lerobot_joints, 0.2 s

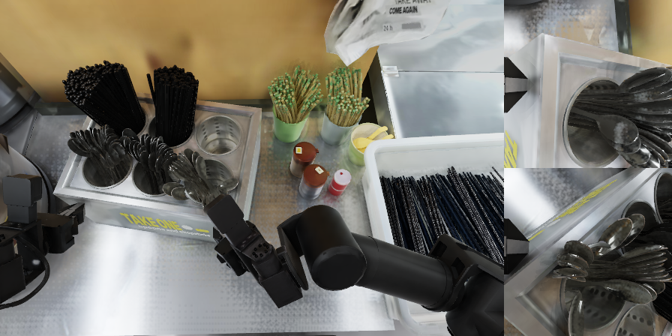R joints -38 -19 65 -117 -85 52 -62, 337 122 183, 50 46 -73, 67 -75 -2, 0. L joints -59 101 -91 -121 87 12 15, 386 425 180, 67 -9 -74, -14 -99 0, 0. Camera 155 62 864, 43 -1 -90, -1 -100 0
{"right_j1.pos": -37.7, "right_j2.pos": -19.3, "right_j3.pos": 65.3, "right_j4.pos": -117.4, "right_j5.pos": -85.0, "right_j6.pos": 52.0, "right_j7.pos": -62.3, "right_grip.pos": 0, "left_j1.pos": -59.0, "left_j2.pos": 101.1, "left_j3.pos": -91.4, "left_j4.pos": -121.3, "left_j5.pos": 87.1, "left_j6.pos": 12.2, "left_j7.pos": 14.8, "left_grip.pos": 0}

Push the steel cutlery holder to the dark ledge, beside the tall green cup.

{"right_j1.pos": -39.2, "right_j2.pos": -20.0, "right_j3.pos": 63.9, "right_j4.pos": -115.0, "right_j5.pos": -83.6, "right_j6.pos": 51.2, "right_j7.pos": -60.4, "right_grip.pos": 0, "left_j1.pos": -59.7, "left_j2.pos": 99.3, "left_j3.pos": -90.4, "left_j4.pos": -120.1, "left_j5.pos": 86.8, "left_j6.pos": 12.5, "left_j7.pos": 14.4, "left_grip.pos": 0}
